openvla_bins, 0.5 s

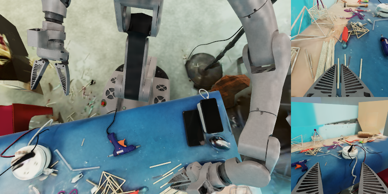R -361 -27 604, -16 97 19, -98 -18 5, 119. L 111 357 658, -56 49 67, -52 -84 18, 11. Base. Camera 765, 0 -21 -98

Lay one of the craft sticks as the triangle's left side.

128 128 128 128 128 128 253 126 130 135 128 128 129 24 128 128 128
